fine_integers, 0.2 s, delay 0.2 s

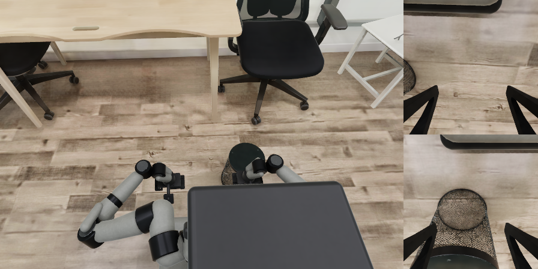R 301 -177 283, -1 2 -100, 0 100 2, 89. L 304 178 279, -1 -2 -100, -2 100 -2, 89. Camera -141 46 1394, 56 -2 -83, -4 -100 -1
30084,-17665,28285,-25,-31306,-360,8900,30418,17802,27925,352,-31273,342,8922

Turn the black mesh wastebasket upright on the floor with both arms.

30437,-20054,26696,-1223,-32026,-2663,3237,31716,16466,26787,1153,-31158,1457,3282
